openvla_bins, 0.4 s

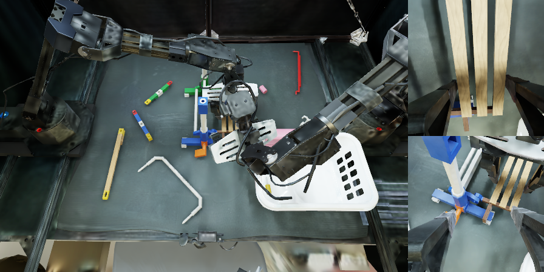R 57 -15 613, -31 -32 90, 91 -37 19, 59. L 81 -61 750, 11 49 87, 99 -4 -10, 52. Camera 674, -2 -50 -87

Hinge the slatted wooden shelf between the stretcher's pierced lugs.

128 128 128 128 128 128 255 128 128 128 128 127 130 49
